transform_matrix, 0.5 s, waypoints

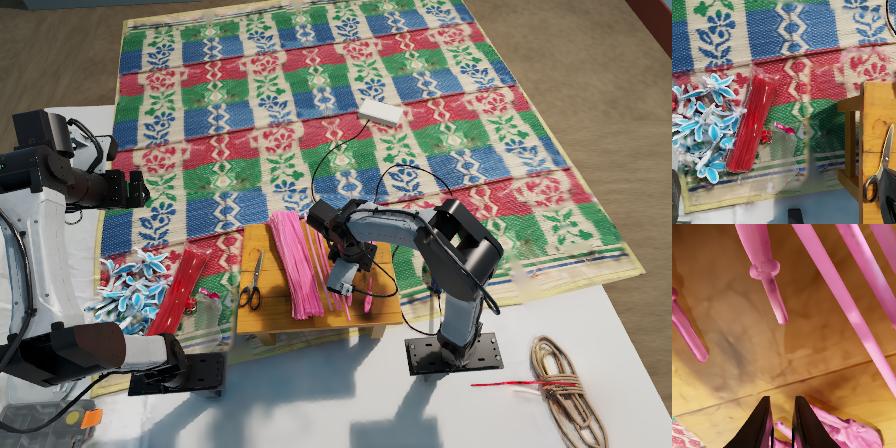R 227 -106 298, 9 -10 -99, 41 91 -5, 13. L 279 355 573, 46 0 -89, 1 -100 0, 98. Camera -174 -44 1186, 51 -2 -86, -7 -100 -1
right matrix: -0.907 0.410 0.094 0.227 0.401 0.911 -0.101 -0.106 -0.127 -0.054 -0.990 0.298; gripper: 0.013
left matrix: 0.887 0.011 0.462 0.279 0.010 -1.000 0.003 0.355 0.462 0.002 -0.887 0.573; gripper: 0.098

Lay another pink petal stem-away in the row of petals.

right matrix: -0.193 0.981 0.019 0.227 0.974 0.194 -0.114 -0.116 -0.115 -0.003 -0.993 0.306; gripper: 0.012
left matrix: 0.887 0.010 0.462 0.279 0.010 -1.000 0.003 0.355 0.462 0.002 -0.887 0.573
